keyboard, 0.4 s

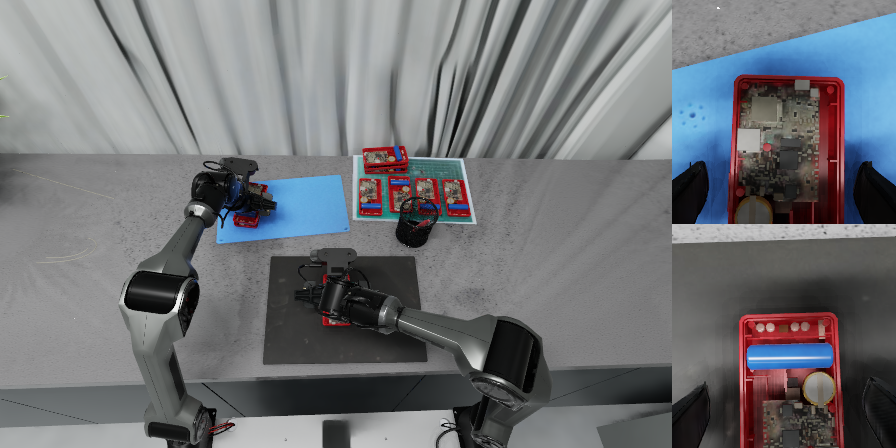R 15 787 346, 0 89 46, 100 0 1, 84. L -204 788 590, 8 84 53, 99 0 -16, 84. Camera 821, 2 83 56, 100 -2 0

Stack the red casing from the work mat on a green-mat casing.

R> f4 x36
